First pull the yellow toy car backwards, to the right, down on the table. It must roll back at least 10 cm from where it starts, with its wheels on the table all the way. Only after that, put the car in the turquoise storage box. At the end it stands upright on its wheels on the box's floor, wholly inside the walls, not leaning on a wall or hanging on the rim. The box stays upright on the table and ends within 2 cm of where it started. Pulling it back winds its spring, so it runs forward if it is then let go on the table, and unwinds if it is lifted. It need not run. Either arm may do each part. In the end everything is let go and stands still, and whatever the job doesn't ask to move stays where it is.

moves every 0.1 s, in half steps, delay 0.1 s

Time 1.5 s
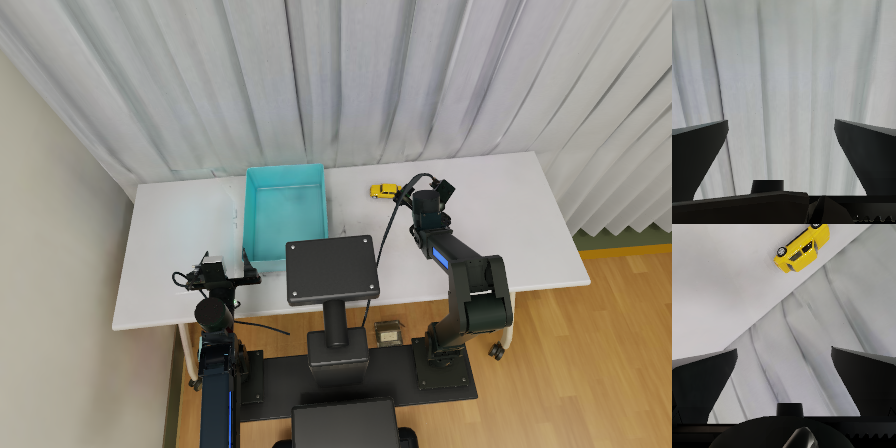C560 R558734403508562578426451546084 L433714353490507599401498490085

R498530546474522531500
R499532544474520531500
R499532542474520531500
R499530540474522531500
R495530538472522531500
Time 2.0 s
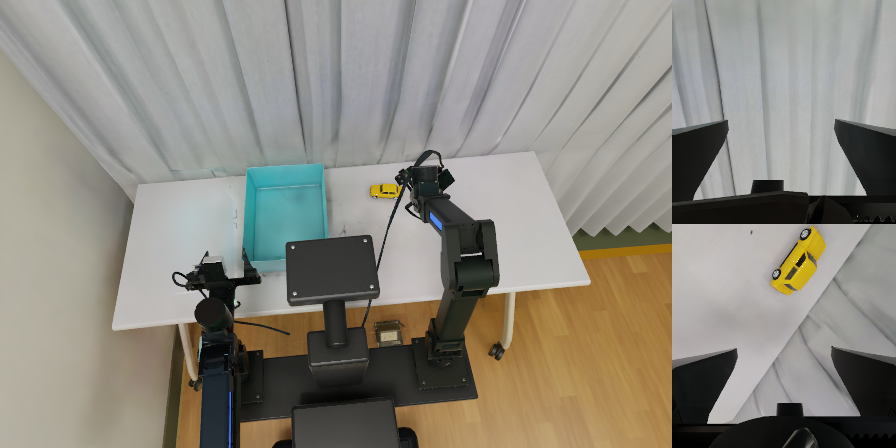C560 R556741413502578562448448567084 L433714353490507599401498490085

R495532538472522531500
R494534534472522531500
R494534532472522531500
R492534529472522531500
R493534527472520531500
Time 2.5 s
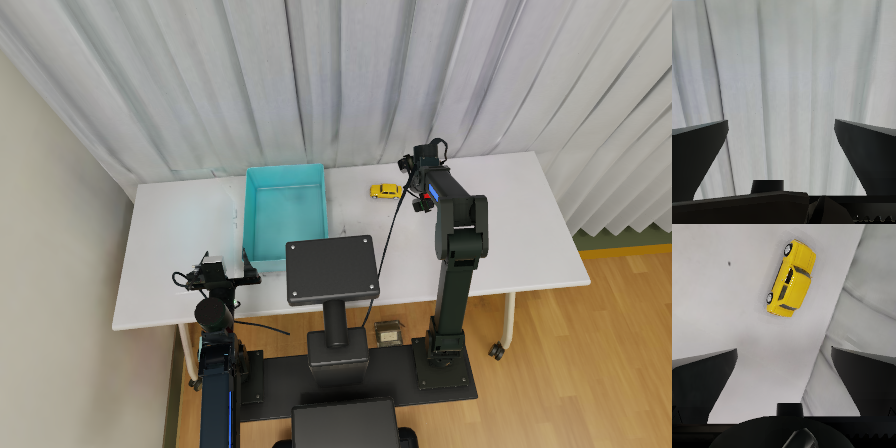C560 R554748422489589545473454584084 L433714353490507599401498490085

R493534523470520529500
R491534521470522529500
R490536519470522531500
R490536519470522531500
R490536515470522531500
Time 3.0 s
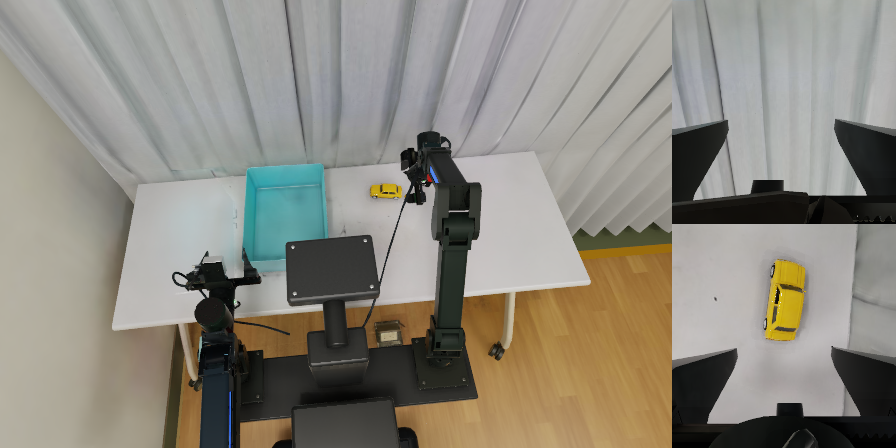C560 R551755429473592529496469595084 L433714353490507599401498490085

R488536513470520531500
R491524505478514517500
R492524501480512516500
R491522505480512518500
R492526503479512520500
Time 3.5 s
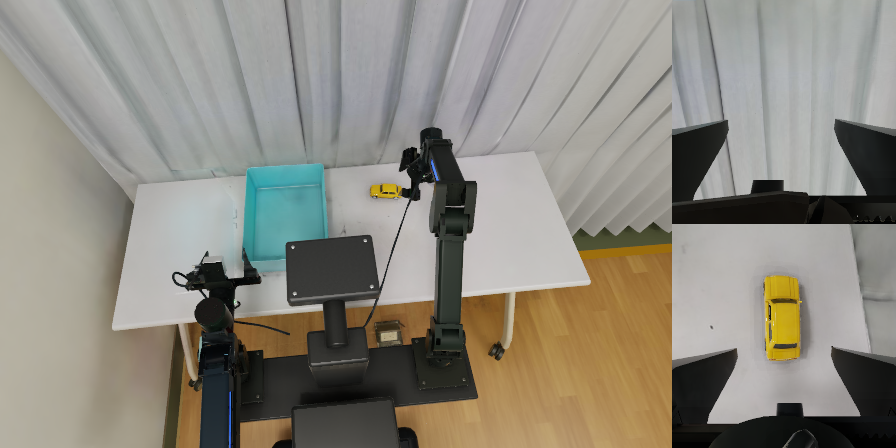C560 R548760433460589519511484598084 L433714353490507599401498490085

R498522496484510512500
R498516498487508508500
R496516503487508510500
R494522499484510512500
R497524496482510512500
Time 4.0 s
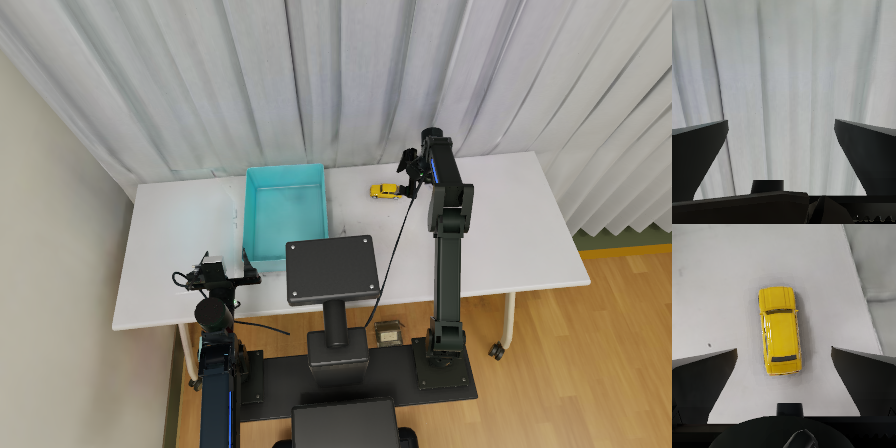C560 R546763434452587514518494598084 L433714353490507599401498490085

R498518498485510510500
R498514496489506507500
R501512494492504503500
R503508494494502501500
R503508494
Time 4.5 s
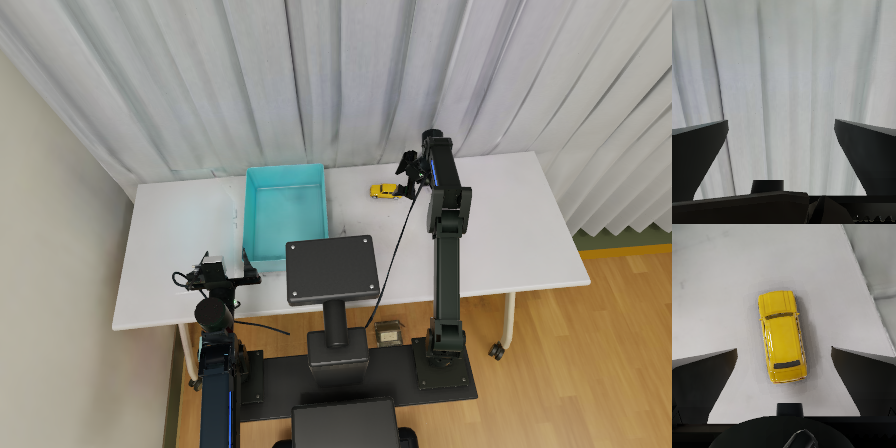C560 R546764435448585512522500598084 L433714353490507599401498490085

R503510494
R505512495
R502508496
hold
hold
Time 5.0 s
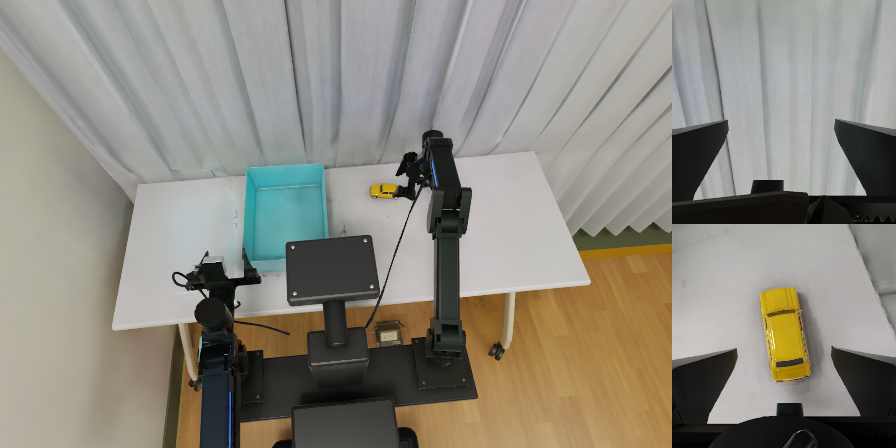C560 R546765434448585510523502597084 L433714353490507599401498490085

hold
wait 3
R490514503
R479524506
R477528507502502500500
R485518504
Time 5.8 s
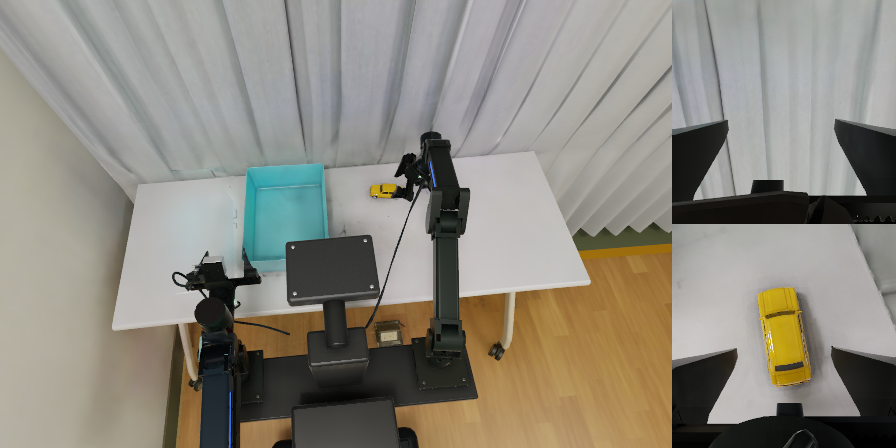C560 R544768434448585510523503597084 L433714353490507599401498490085

R487512505502502500488
R493506507502500498488
R491506507502500498493
R489512505
R492516503
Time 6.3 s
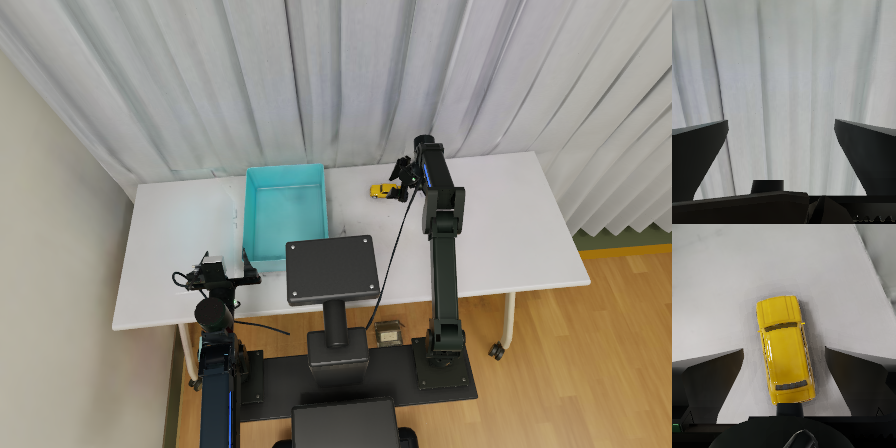C560 R541772435448585511523502597073 L433714353490507599401498490085

R492516501
R494514501
R496510502500500500460
R498506500500500500460
R500502502500500500460
